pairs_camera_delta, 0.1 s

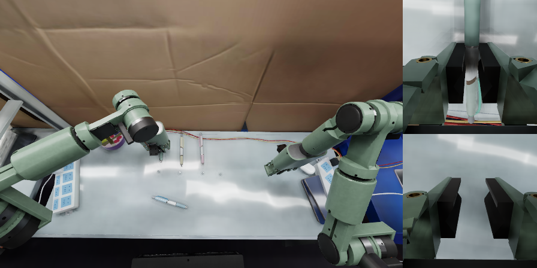R 251 128 586, -3 47 88, 98 -15 11, 20. L -160 60 678, 1 39 92, -100 6 -2, 10. Camera 654, 2 -47 -88

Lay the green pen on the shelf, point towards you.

R: position x=+0 y=+0 z=+0 rotation rx=+0.0 ry=+0.0 rz=+0.1 grip=+2 | L: position x=+0 y=+1 z=+2 rotation rx=-0.3 ry=+0.1 rz=+0.2 grip=-10
